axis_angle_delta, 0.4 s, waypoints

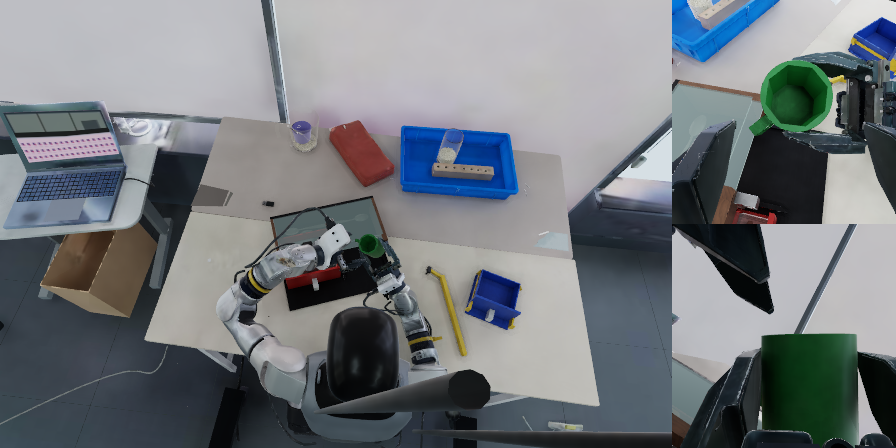R 329 -26 189, 67 58 46, 39 -81 45, 50. L 311 11 218, 46 -77 -45, -86 -50 -2, 71. Camera -101 41 1093, 48 2 -88, 7 -100 1

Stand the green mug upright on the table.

right position: -0.1 0.1 0.1; rotation: 0.93 -0.35 0.06 0.2; gripper: 3.9
left position: 2.0 -3.2 -2.1; rotation: -0.88 0.22 -0.43 0.5; gripper: 7.2
